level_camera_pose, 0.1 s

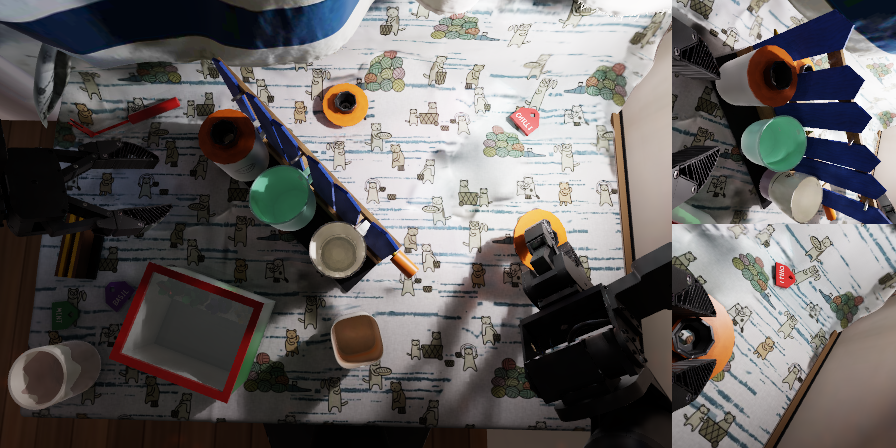R 305 591 66, 32 76 57, 70 22 -68, 37. L -239 513 128, 69 69 22, 33 -3 -94, 60. Camera 691, -1 99 15, 100 1 0
R576648267532576557570522432037 L440628282569569522533497406060

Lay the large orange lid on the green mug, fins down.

R566641275521576562570532436000 L430634274568573506510500400066
